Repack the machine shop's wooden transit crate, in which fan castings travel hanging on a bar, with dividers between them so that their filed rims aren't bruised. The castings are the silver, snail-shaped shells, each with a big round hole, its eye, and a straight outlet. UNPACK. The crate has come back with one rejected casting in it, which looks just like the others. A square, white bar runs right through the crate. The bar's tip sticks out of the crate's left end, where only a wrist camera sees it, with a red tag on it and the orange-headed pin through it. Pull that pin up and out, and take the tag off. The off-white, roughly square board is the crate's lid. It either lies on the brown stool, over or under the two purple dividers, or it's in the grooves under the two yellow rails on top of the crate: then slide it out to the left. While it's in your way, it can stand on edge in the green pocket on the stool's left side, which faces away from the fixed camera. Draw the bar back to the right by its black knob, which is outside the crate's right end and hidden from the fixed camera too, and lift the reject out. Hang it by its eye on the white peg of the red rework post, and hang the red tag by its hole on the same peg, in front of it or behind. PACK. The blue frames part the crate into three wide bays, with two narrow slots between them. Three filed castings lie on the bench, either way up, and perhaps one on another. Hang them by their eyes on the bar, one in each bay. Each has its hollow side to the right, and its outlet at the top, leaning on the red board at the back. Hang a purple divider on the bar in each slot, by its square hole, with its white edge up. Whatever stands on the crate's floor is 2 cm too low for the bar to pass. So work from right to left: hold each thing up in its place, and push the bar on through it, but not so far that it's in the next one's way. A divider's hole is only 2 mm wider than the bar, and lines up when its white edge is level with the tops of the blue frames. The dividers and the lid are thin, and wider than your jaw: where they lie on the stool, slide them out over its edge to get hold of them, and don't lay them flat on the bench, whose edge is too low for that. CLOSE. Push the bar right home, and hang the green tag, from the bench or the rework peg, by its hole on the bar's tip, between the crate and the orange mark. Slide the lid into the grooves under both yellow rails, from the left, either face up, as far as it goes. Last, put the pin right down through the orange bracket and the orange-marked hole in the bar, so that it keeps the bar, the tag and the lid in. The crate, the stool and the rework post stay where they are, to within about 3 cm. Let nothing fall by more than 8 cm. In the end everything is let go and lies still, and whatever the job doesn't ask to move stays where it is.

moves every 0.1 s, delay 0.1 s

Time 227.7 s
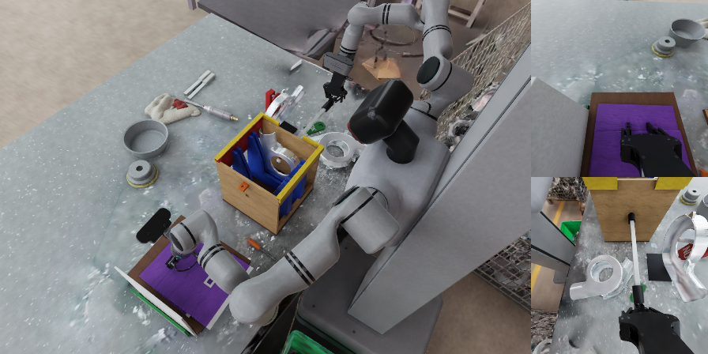C556 R564742493485597479420500560006e623650489 L441753349471594520556500583043e500671294

L507501493
L507501493
L504501494
L502501495
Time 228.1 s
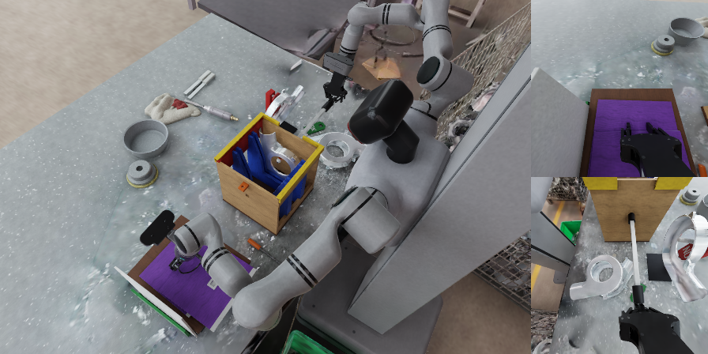C556 R564742493485597479420500560006e623650489 L443753347471594520556500583043e501671292

L501501496
L501501496
L501501497
L501501497
L501501497
L501501497
L501501497
L501501497
L501501497
L501501497
L501501498
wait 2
L497487501503499499487
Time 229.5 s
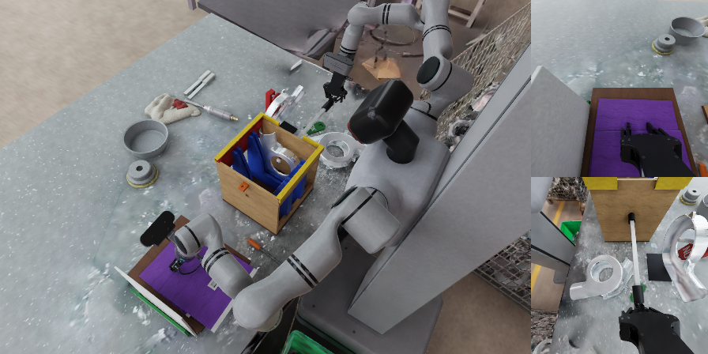C556 R564742493485597479420500560006e623650489 L443753347471594519556500583043e502670291

L494473504506498499487
L495469504513496500490
L502476500518496499500
L507483493519494497500
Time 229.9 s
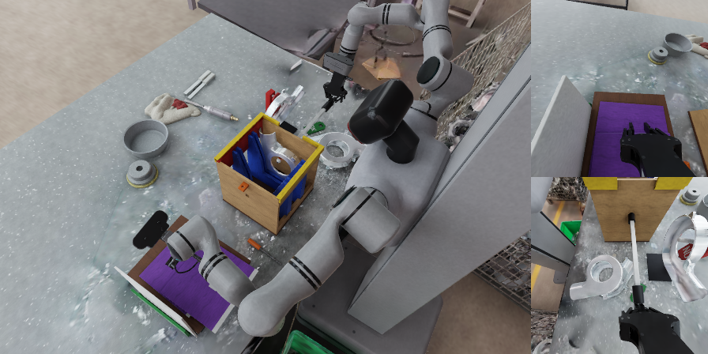C556 R564742493485597479420500560006e623650489 L443743347473591532553486584030e506668287

L505482494519492497500
L505483493519492497500
L505485492519492497500
L505488488519491497500
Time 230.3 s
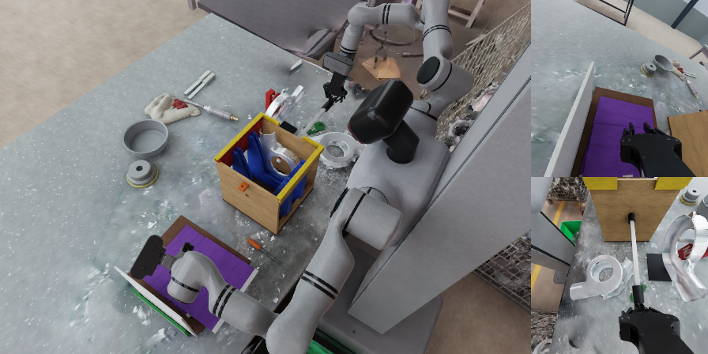C556 R564742493485597479420500560006e623650489 L446737343473581552543462582030e516671279

L506489487519490498500
L508491483519489498500
L510492480519489498500
L514495476518488499500
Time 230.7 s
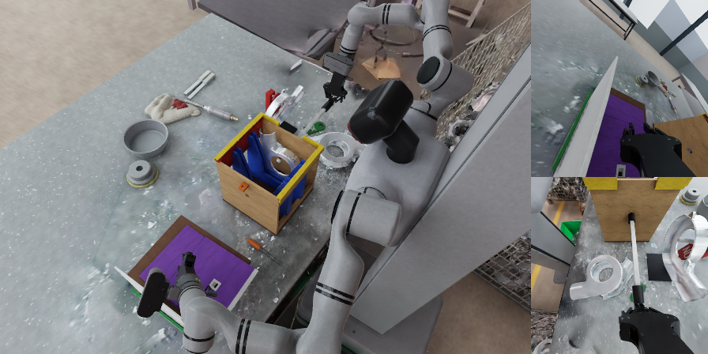C556 R564742493485597479420500560006e623650489 L451733335466565568530439573030e531678276

L517497474517488499500
L520500473516488499500
L520500473515488500500e537522507
L515500481511491500500e526517507
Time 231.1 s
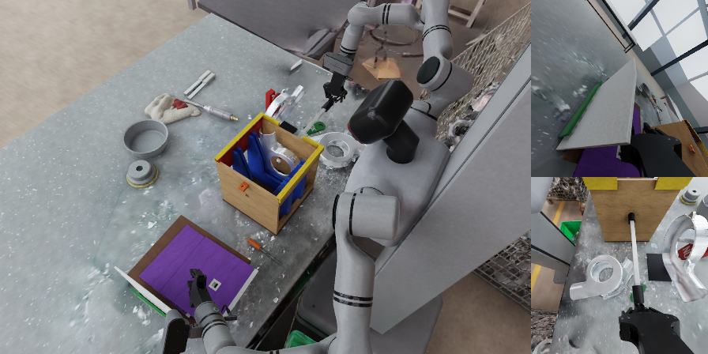C556 R564742493485597479420500560006e623650489 L458733326457552574520425564030e543684276

L516502482510491501500
L519501479512490502500
L519504479510490500500
L519504482510490500500
